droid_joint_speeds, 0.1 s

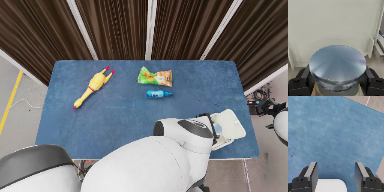R joints 12 -31 -48 -148 -32 127 10, 331 -514 253, 4 -8 -100, -93 -37 0, 40. L joints -57 19 -6 -122 -133 159 101, 303 -335 168, 12 -81 -57, -99 -17 3, 46. Camera 182 -20 854, 38 0 -93, 1 -100 1

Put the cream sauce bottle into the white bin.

[0.00, 0.00, 0.00, 0.00, 0.00, 0.00, 0.00, 0.53, 0.01, 0.00, 0.00, -0.02, 0.01, -0.03, 0.02, 0.92]
